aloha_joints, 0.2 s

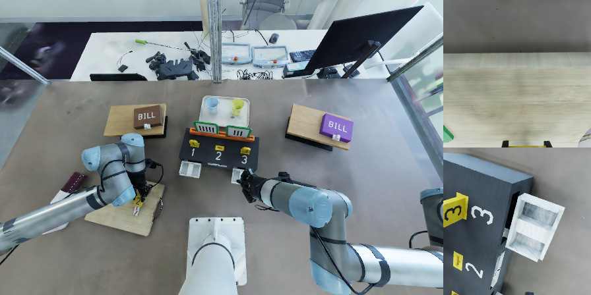R joints 10 -78 129 -70 81 163, 273 -106 199, 31 40 -86, -93 -9 -37, 0. L joints -33 -106 -102 -59 -144 -24, 217 372 49, -70 16 -69, -23 -97 0, 38. Camera 192 -36 802, 35 0 -94, -1 -100 -1
[-0.572, -1.844, -1.783, -1.023, -2.508, -0.412, 0.44, 0.178, -1.369, 2.246, -1.229, 1.418, 2.838, 0.01]

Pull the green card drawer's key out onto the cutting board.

[-0.572, -1.844, -1.783, -1.022, -2.508, -0.412, 0.66, 0.178, -1.369, 2.246, -1.229, 1.418, 2.838, 0.00]
